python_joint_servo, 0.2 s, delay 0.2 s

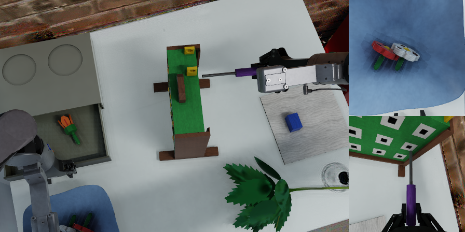R joints 59 79 -82 -101 24 4 33, 453 -256 131, 45 48 -75, 89 -16 42, 17. L joints -85 45 117 -90 28 -42 -53, 374 216 26, -7 1 -100, 6 100 1, 41. Camera 157 14 980, 28 -8 -96, -28 -96 0
right.servo_j([1.034, 1.379, -1.430, -1.764, 0.424, 0.065, 0.583])
right.gripper.move(0.017)
left.servo_j([-1.479, 0.780, 2.045, -1.567, 0.491, -0.725, -0.923])
left.gripper.move(0.041)

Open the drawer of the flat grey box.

right.gripper.move(0.000)
left.servo_j([-1.478, 0.810, 2.053, -1.622, 0.496, -0.701, -0.932])
left.gripper.move(0.024)
